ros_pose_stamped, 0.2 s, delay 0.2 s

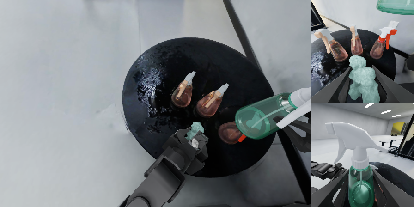R 459 -132 337, 57 82 -6, 82 -57 0, 52. L 451 -18 152, 62 -67 -41, -74 -68 -1, 49. Camera 372 117 573, 41 -5 -91, -6 -100 3
right_pose: {position: {x: 0.4586, y: -0.1321, z: 0.3370}, orientation: {x: -0.645, y: -0.337, z: -0.607, w: 0.319}}
right_gripper: {position: 0.0523}
left_pose: {position: {x: 0.4514, y: -0.0179, z: 0.1517}, orientation: {x: 0.769, y: -0.339, z: 0.498, w: 0.216}}
left_gripper: {position: 0.0487}

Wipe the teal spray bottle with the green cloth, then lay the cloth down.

right_gripper: {position: 0.0342}
left_pose: {position: {x: 0.4742, y: -0.0142, z: 0.0936}, orientation: {x: 0.776, y: -0.353, z: 0.475, w: 0.218}}
left_gripper: {position: 0.0196}
